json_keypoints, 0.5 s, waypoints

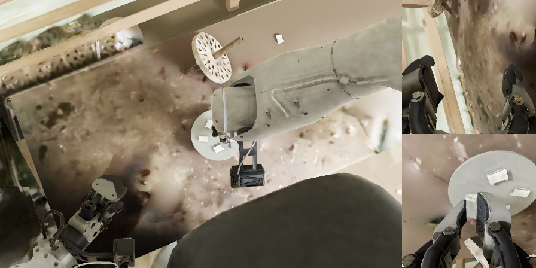R 325 -107 67, -1 1 -100, 30 95 1, 11. L 295 165 127, 46 -78 -43, -39 26 -89, 74. Camera 193 21 981, 17 -7 -98, -37 -93 0
{"right": {"points": [326.1, -108.3, 187.2, 320.5, -121.7, 67.1, 329.8, -92.4, 67.3]}, "left": {"points": [240.5, 258.2, 177.8, 277.2, 176.6, 85.0, 313.6, 152.5, 168.3]}}

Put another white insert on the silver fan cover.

{"right": {"points": [328.4, -109.6, 177.2, 324.8, -118.6, 57.2, 330.8, -99.5, 57.3]}, "left": {"points": [240.5, 258.3, 177.6, 277.1, 176.7, 84.8, 313.7, 152.6, 168.2]}}
